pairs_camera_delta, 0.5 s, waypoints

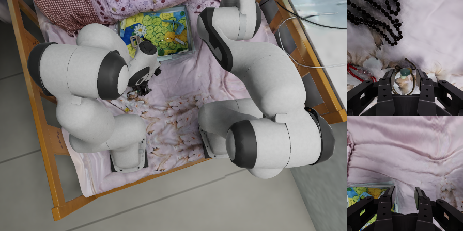R 193 -322 1002, 0 16 99, 10 98 -16, 34. L -174 -124 1208, -24 39 89, 71 69 -11, 38. Camera 1214, 0 -16 -99

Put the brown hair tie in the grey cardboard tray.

R: position x=+0 y=+0 z=+0 rotation rx=+0.0 ry=+0.1 rz=-0.4 grip=-1 | L: position x=+0 y=+0 z=+0 rotation rx=-0.1 ry=+0.2 rz=+0.3 grip=-38
